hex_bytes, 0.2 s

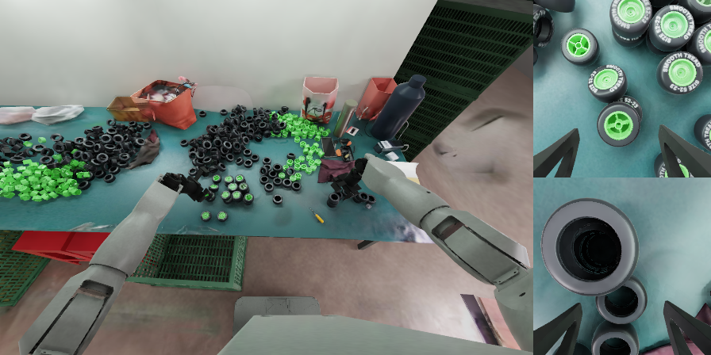R 366 829 455, -22 97 -11, -45 0 89, 75. L -300 784 441, 30 89 34, 75 0 -67, 72. Base. Head 0 56. Camera 867, 0 83 55, 100 0 0

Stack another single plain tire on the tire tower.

7EC7F78A8809807800330800800800800800800341800800800800800
